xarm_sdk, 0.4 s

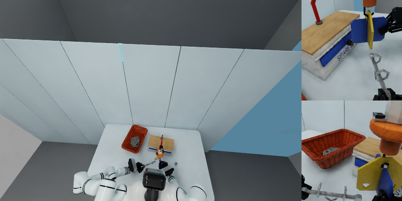R 276 -82 148, 76 37 -53, 44 -90 0, 5. L 237 78 108, 36 -66 -67, -90 -42 -7, 10. Camera -67 14 1340, 68 2 -73, 5 -100 2
right.set_servo_cartesian([276.3, -82.2, 148.2, 179.6, -58.3, 26.6])
right.set_gripper_position(66)
left.set_servo_cartesian([236.5, 77.7, 108.1, -173.9, -48.0, -69.7])
left.set_gripper_position(134)

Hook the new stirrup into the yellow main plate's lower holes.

right.set_gripper_position(0)
left.set_servo_cartesian([241.1, 32.9, 80.5, -180.6, -50.2, -64.5])
left.set_gripper_position(0)
